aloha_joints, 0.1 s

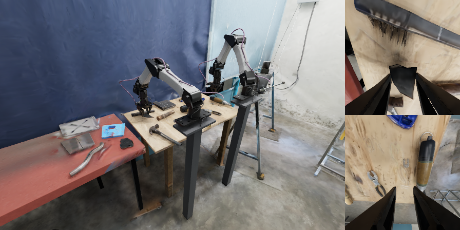R joints -18 128 65 -28 0 -21, 329 -346 120, -1 0 -100, 5 -100 0, 33. L joints 4 162 117 -45 0 -2, 482 274 47, -1 0 -100, 11 -99 0, 47. Camera -487 746 646, 69 -52 -50, -60 -80 0
[0.070, 2.830, 2.035, -0.784, 0.003, -0.036, 0.52, -0.315, 2.227, 1.142, -0.497, -0.003, -0.364, 0.37]

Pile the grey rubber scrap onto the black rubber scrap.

[0.115, 2.717, 1.896, -0.766, 0.006, 0.033, 0.02, -0.315, 2.227, 1.142, -0.497, -0.003, -0.364, 0.38]
